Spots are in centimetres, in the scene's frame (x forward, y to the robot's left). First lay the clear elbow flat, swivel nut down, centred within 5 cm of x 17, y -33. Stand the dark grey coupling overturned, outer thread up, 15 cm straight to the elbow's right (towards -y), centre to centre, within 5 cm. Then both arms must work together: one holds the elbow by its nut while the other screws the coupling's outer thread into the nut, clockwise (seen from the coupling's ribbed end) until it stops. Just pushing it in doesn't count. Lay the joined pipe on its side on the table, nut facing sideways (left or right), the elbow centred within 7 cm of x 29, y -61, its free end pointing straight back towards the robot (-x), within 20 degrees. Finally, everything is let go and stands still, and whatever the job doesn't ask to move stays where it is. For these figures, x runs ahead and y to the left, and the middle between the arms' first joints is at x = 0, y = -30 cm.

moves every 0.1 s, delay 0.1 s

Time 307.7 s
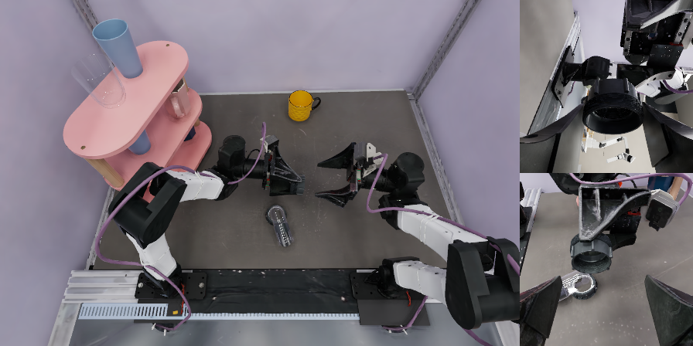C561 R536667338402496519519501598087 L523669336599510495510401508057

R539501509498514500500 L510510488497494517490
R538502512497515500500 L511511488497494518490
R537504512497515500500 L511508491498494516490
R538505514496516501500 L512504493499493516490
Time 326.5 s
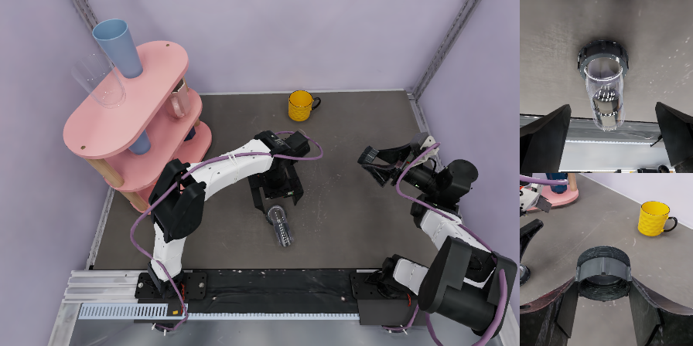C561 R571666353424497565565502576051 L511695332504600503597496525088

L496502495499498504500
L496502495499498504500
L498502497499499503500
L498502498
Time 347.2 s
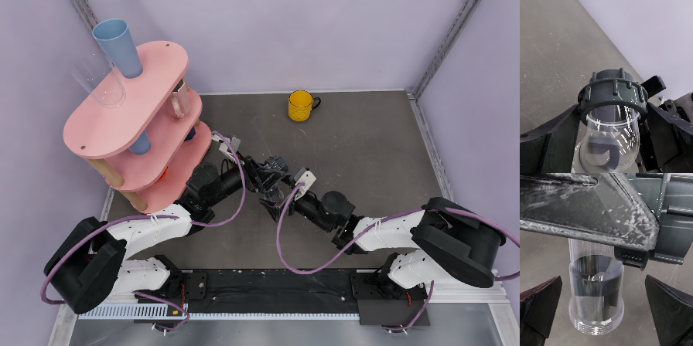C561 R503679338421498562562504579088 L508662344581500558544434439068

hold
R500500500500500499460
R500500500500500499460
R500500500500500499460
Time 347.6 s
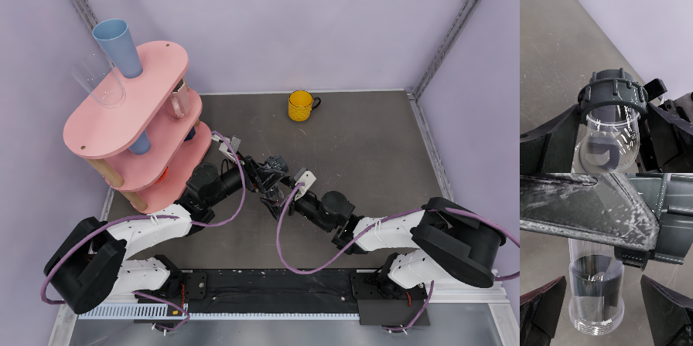C561 R502679338421498562561504579065 L508662344581499559544434439068

R501501500500501499460 L500502500
R501502500500501499460 L500503499
R501502500500501499460 L500503499
R501502500 L500503499
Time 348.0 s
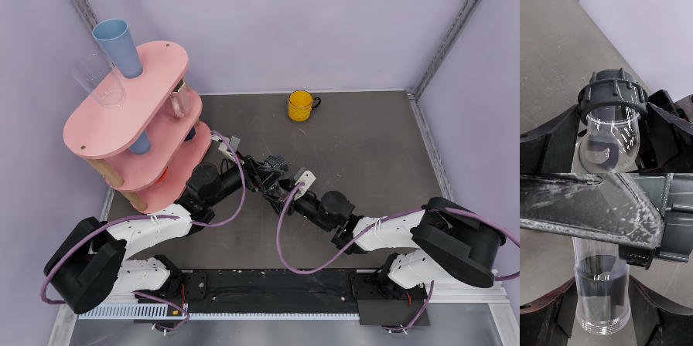C561 R502679338421498561561504579050 L508661344581499559544434439068

R502502500 L500503499
R502502501 L500503499
R502502501 L500503499
R502502501 L500503499
R502502500 L500503499
R501502500 L500503499
R501502500 L500503499
R501502500 L500503500
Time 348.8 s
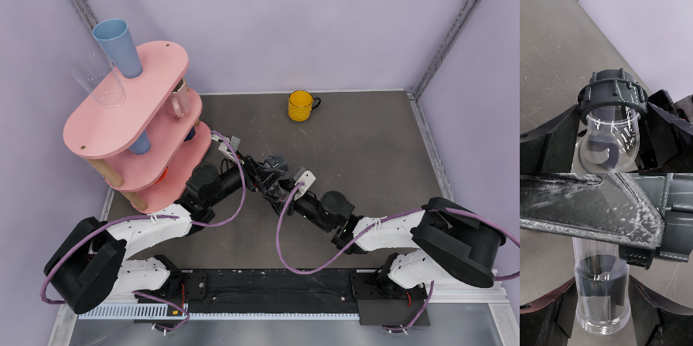C561 R502679338421498562562504579050 L508661344581499559544434439068

R501502500 L500503500
R501502500 L500503500
L500502500
hold
L500502499
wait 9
L500501500500501500517
L500501500500501500517
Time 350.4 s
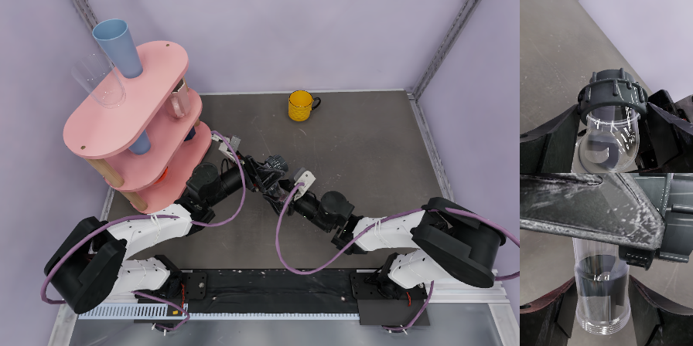C561 R502679338422498562562504578050 L508662344581499559544434439068

L500501500500501500516
R498497499
R497494499501498502490 L499500502
R497494499501498502490 L499500502
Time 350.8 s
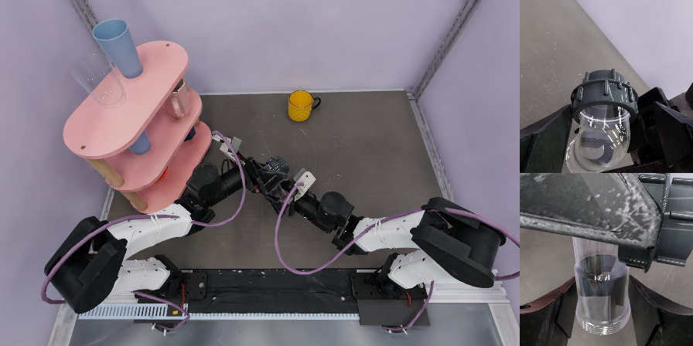C561 R503681338423500563563503577050 L509662343582500557542434438083

R497494499501498502490 L499500502
R497494499 L499500502
R497494500 L499500502
R510495508 L488500494
R522495516 L477500486
R533495522 L467500479
R538499517497500499490 L473498482
R537503508492500497490 L486501489
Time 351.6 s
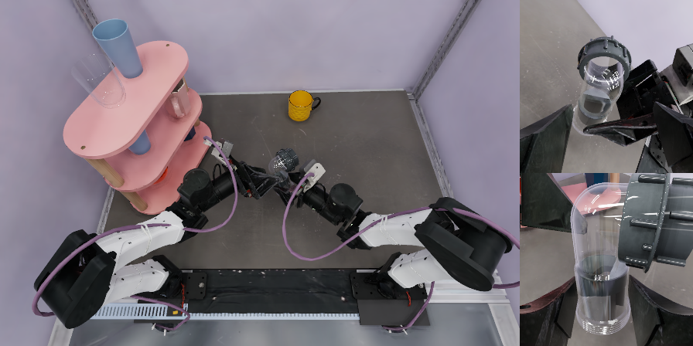C561 R512680346425499567567503575050 L503661340581497558543435438083

R523506498492498496490 L496509495497501503500
R523515493486500493490 L499515497495501504500
R524526491479503490490 L498514498495500503500
R533532491474507488490 L498512498496500503500
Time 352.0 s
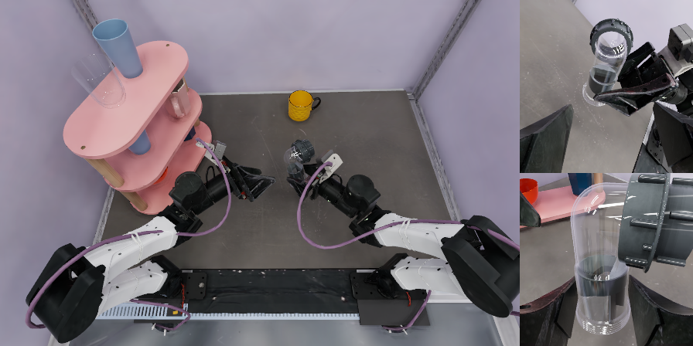C561 R521677348428502569569504572050 L501659339581496558542435437083

R538529493473510487490 L499509498497500502500
R538527494473510488490 L499506498
R538526495472511487490 L499503499
R539528494471511487490
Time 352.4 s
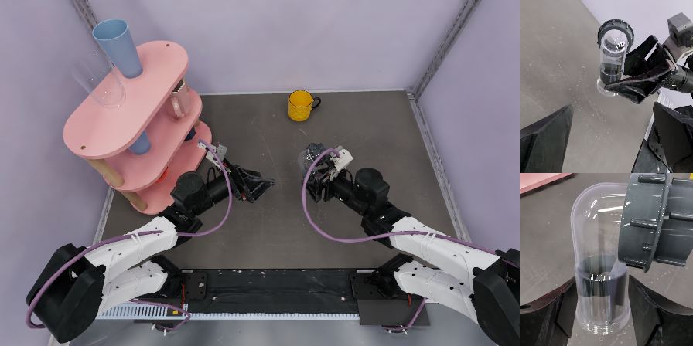C561 R533682348436523574577510563050 L501662338581500558544434439083

R539527491471511487490 L500498500
R540525490472512488490 L500497500
R540523489473512488490 L500497500
R540521489473512488490 L500496500
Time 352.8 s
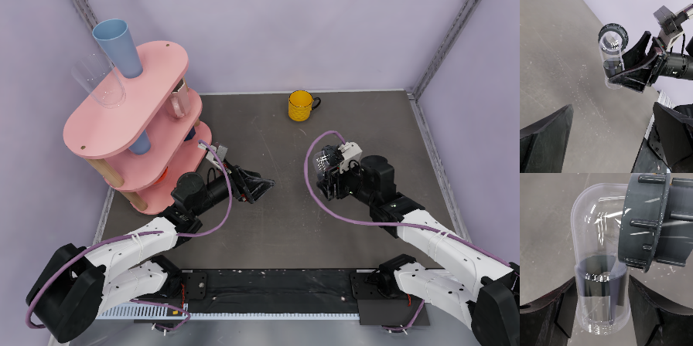C561 R545687347450547573586514550050 L500663338581501558544434439083

R541520490474512488490 L500497500
R542522490473512487490 L500497500
R543523488473511487490 L500497500
R543522487473511486490 L500498500
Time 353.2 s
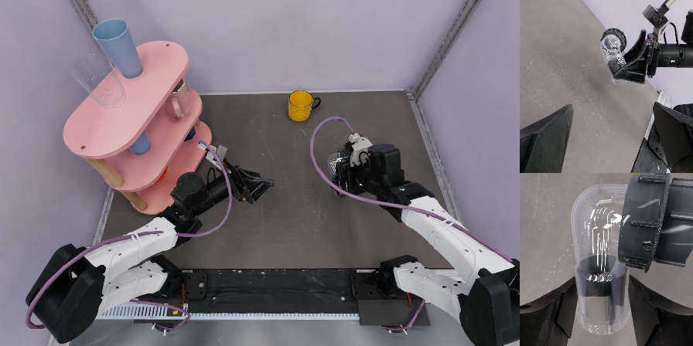C561 R557691347464566566593515535050 L500662338581500558544434439083

R543520487474511486490 L500498500
R543519487474511486490
R544518487474511486490
R543518486474511486490
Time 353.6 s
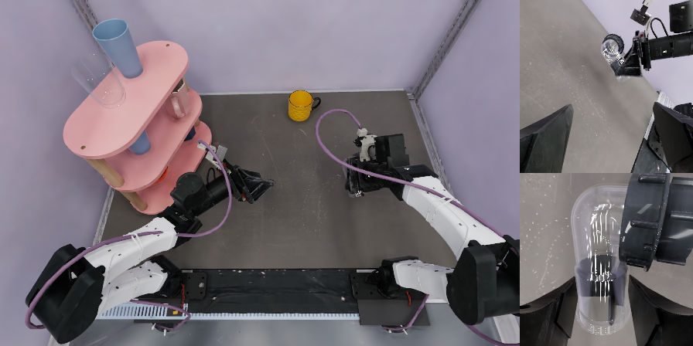C561 R569695346480582553597511520050 L500662338581500558544434439083

R540518485475510487490
R528514485480507489490
R518516485485504492490
R511517486490502495490
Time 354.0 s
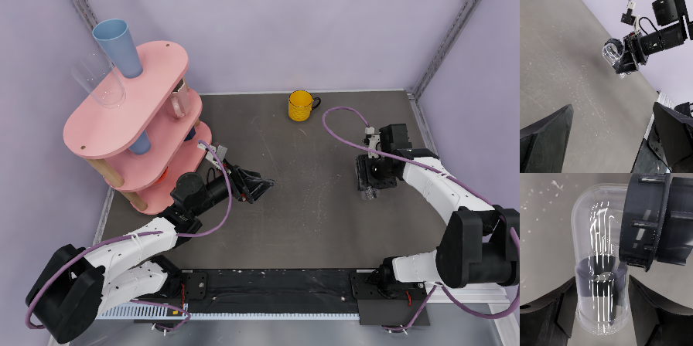C561 R579699346493592539600504508050 L500662338581500558544434439083

R508519489492501496490
R507521489493501497490
R506522489493500497490
R506521489494500497490
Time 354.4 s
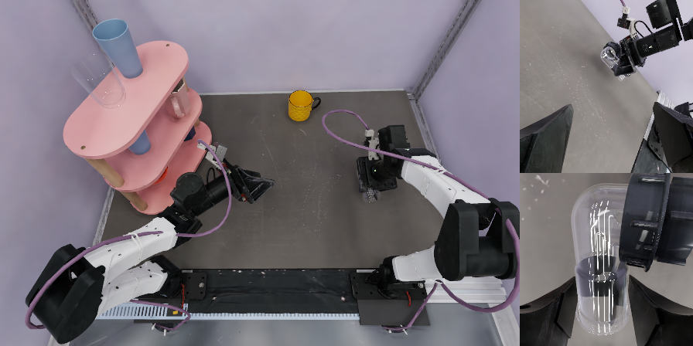C561 R581702345496593536600502506050 L500662338581500558544434439083

R506518491494500497490
R506517492495500497490
R505518491494500498490
R505516490494500498490
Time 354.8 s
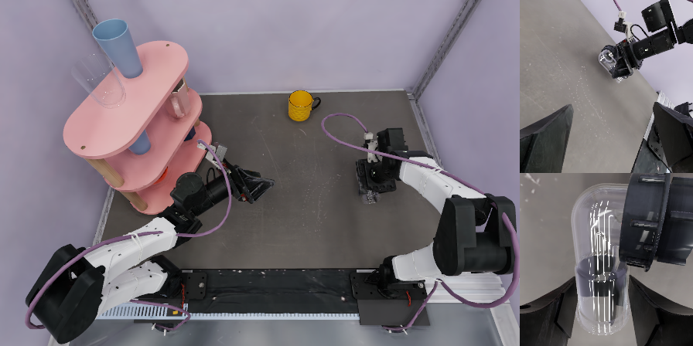C561 R581705345496594535600502506050 L500662338581500558543434439083

R504514489494500498490
R503511489495500498490
R503510489495500498490
R503509489495500498490
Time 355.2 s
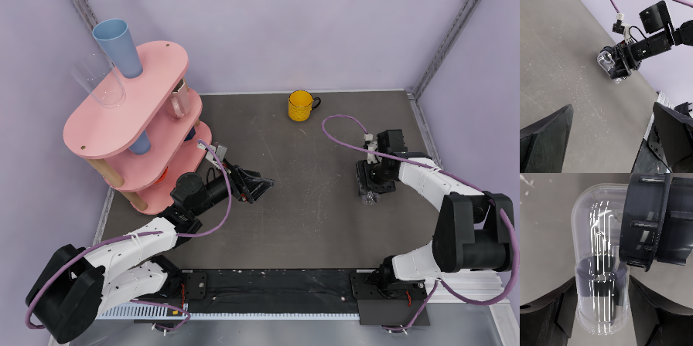C561 R582707345496594535600502506050 L500662338581500558543434439083

R503508489494500498490
R503507490495500498490
R502506491495500499490
R501504492496500499490
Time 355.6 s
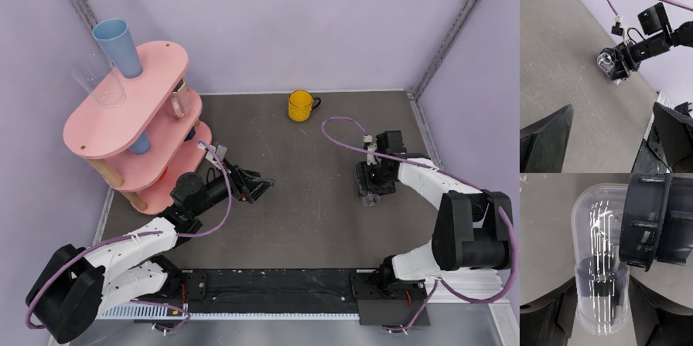C561 R582708344497594533600501506050 L500662338581500558543434439083

R500502494
R500501495
R500500497
R499500497
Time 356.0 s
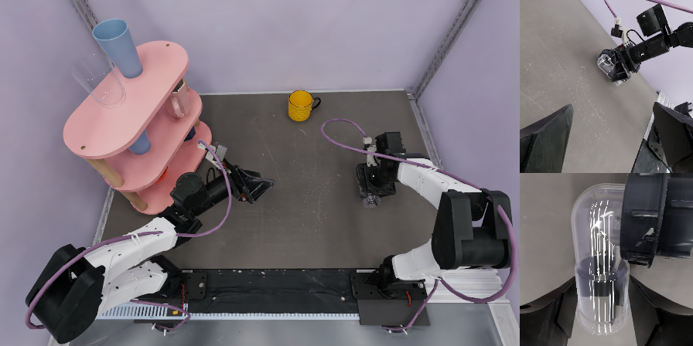C561 R583709343498595531600500506050 L500662338581500558543434439083

hold
hold
hold
hold
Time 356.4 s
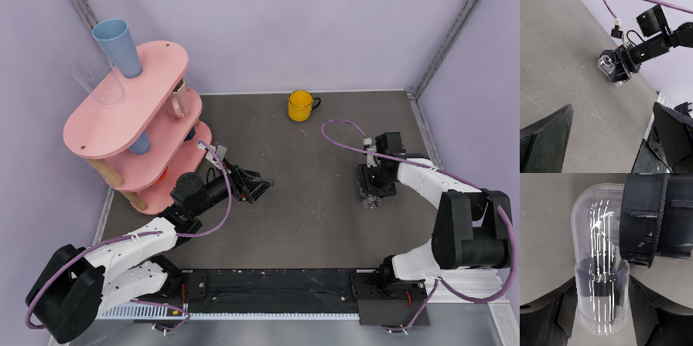C561 R583709342498595530600500506050 L500662338581500558543434439083

hold
R499499501501500500526
R499499501501500500526
R499499501501500500525
hold
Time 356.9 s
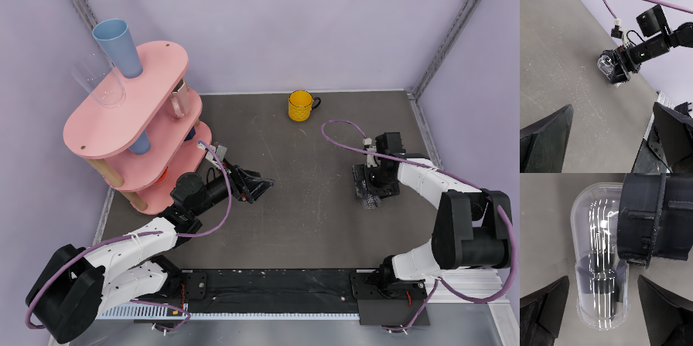C561 R583709342498595530600500506074 L500662338581500558543434439083

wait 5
R501478501503500500500
R500457502505500500500
R500436502511500500500
R500423506516500500500
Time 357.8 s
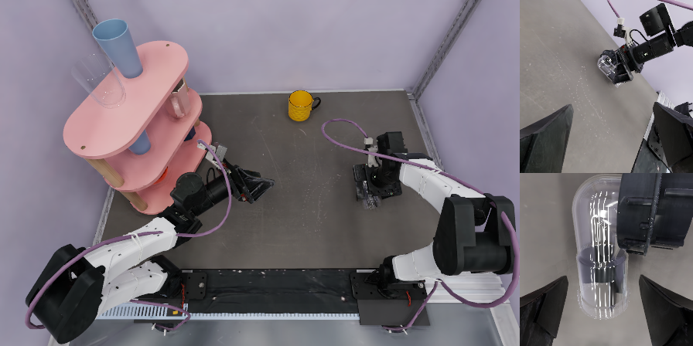C561 R583705342498595532600500506075 L500662338581500558543434439083

R500444503512500500500
R500470498505500500500
R500492497
R500500497496500500500
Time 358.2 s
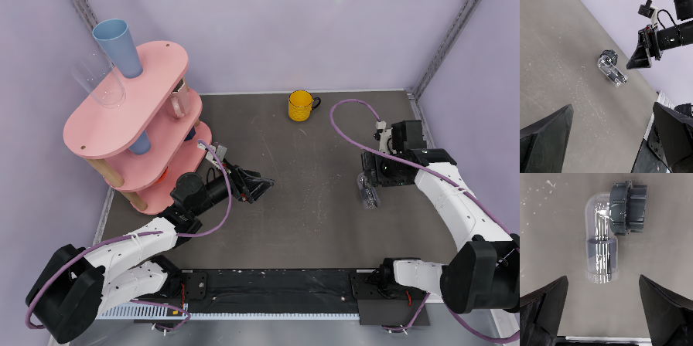C561 R583688343498589546600499506075 L500662338581500558543434439083

hold
R500498502
R500497504
R500496505
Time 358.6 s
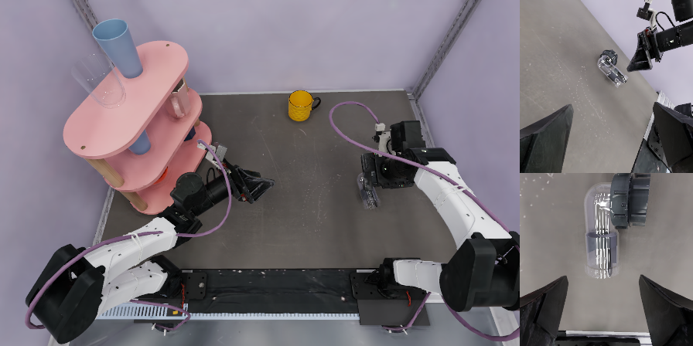C561 R583689342498591542600499506075 L500662338581500558543434439083

R500497504
R500499502
hold
hold
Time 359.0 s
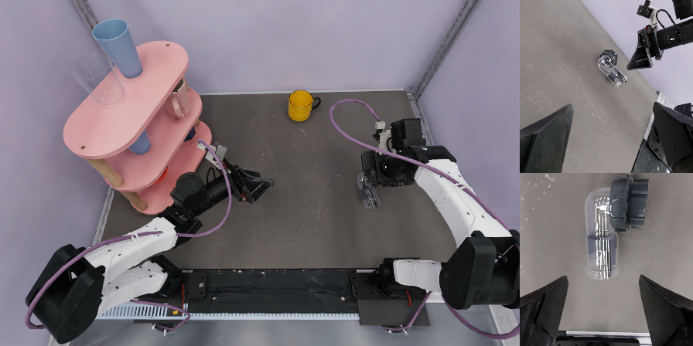C561 R583688343498590543600499506075 L500662338581500558543434439083

hold
hold
hold
hold
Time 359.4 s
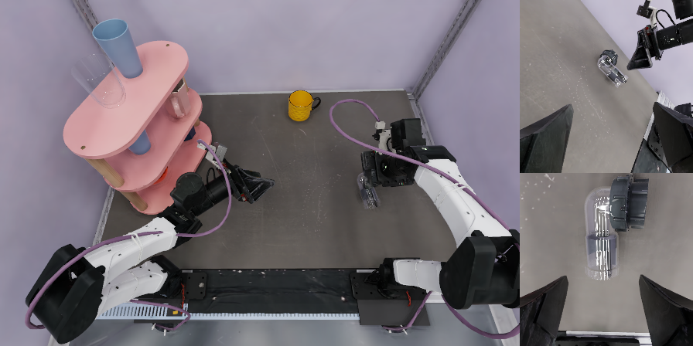C561 R583688343498590543600499506075 L500662338581500558543434439083

hold
hold
hold
hold
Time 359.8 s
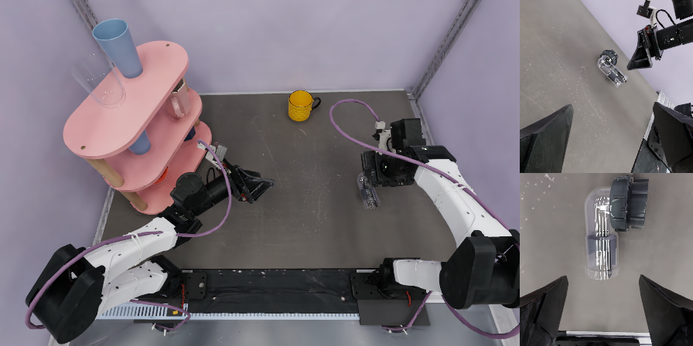C561 R583688343498590543600499506075 L500662338581500558543434439083

hold
hold
hold
hold
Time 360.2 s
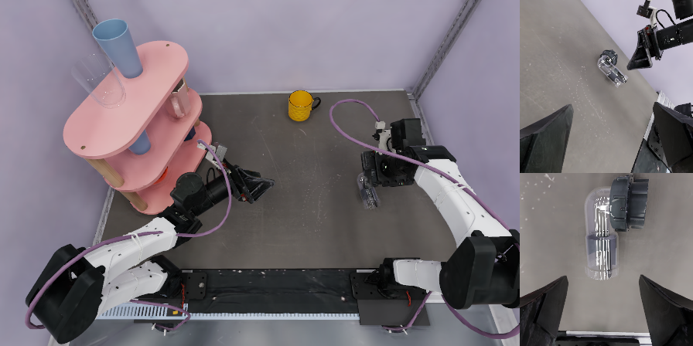C561 R583688343498590543600499506075 L500662338581500558543434439083

done
